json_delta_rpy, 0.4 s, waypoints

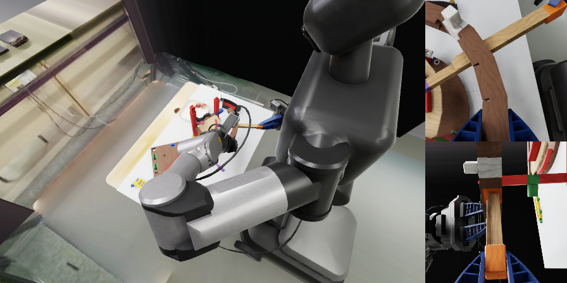R 152 -109 199, 68 74 -2, -3 0 -100, 19. L 245 18 208, -9 -68 -73, -99 12 1, 22. Camera 104 436 910, 24 -45 -86, -88 -47 0

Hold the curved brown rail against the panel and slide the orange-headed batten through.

{"right": {"position": {"x": 4.2, "y": 2.3, "z": 0.2}, "rotation": {"roll": 0.0, "pitch": 0.1, "yaw": -0.1}, "grip": 0.00}, "left": {"position": {"x": -0.1, "y": 0.0, "z": 0.1}, "grip": 0.00}}
